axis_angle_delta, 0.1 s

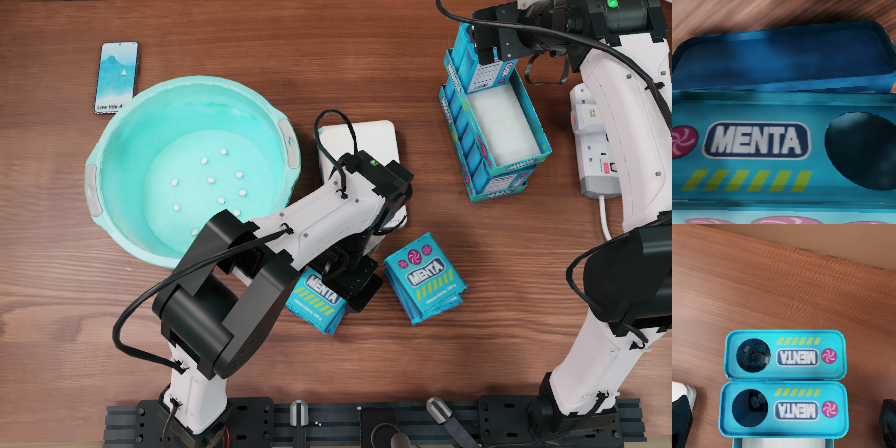R 513 -184 241, 57 17 -80, 27 -96 -1, 88. L 190 72 55, -33 25 -91, -60 -80 0, 88. Camera 25 43 903, 30 1 -95, -1 -100 -2

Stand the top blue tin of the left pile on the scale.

right position: 0.0 0.0 0.0; rotation: -0.87 0.49 -0.03 0.2; gripper: 8.8
left position: 0.0 0.0 0.0; gripper: 4.7
